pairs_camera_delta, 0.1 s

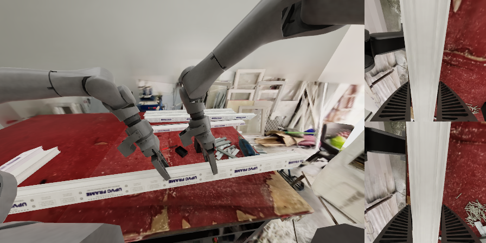R 132 205 469, 29 92 25, -19 -20 96, 63. L -67 212 436, 45 85 27, -19 -21 96, 60. Base. Camera 595, 0 -87 -50

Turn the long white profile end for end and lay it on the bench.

R: position x=-1 y=+10 z=-11 rotation rx=-1.0 ry=+1.8 rz=+0.7 grip=-10 | L: position x=-2 y=+8 z=-5 rotation rx=-0.9 ry=+1.8 rz=+0.7 grip=-37 | base forward=+0 left=+0 turn_left=+0.0
